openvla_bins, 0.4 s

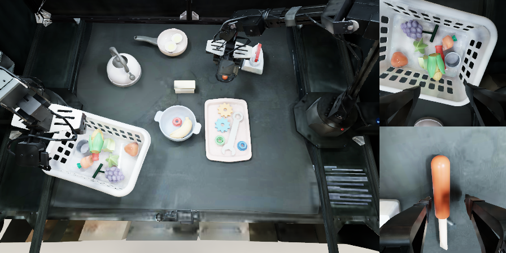R 131 -226 897, -1 34 94, -98 -19 5, 38. L -313 11 632, 0 35 94, -100 -4 1, 62. Camera 784, 0 -35 -94

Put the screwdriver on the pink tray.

128 128 127 128 128 128 152 128 128 128 128 128 128 254
